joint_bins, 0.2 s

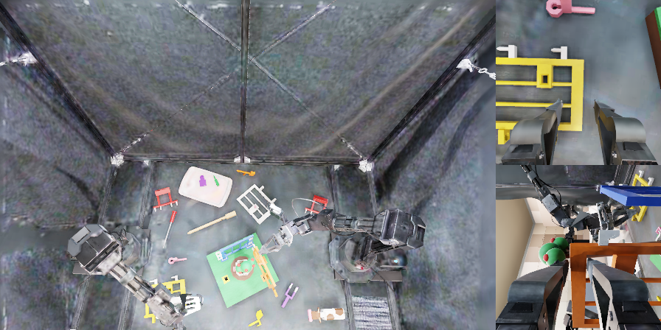R joints -21 -6 55 121 66 -58, -26 -72 224, -49 87 0, 2 1 -100, 18. L joints -39 10 27 11 66 31, -169 213 50, 26 5 -97, 22 -98 0, 39. Camera -197 -1 1249, 44 -2 -90, 2 -100 3

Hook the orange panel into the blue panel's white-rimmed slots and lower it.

126 135 127 130 133 124 0 128 128 128 128 128 128 155
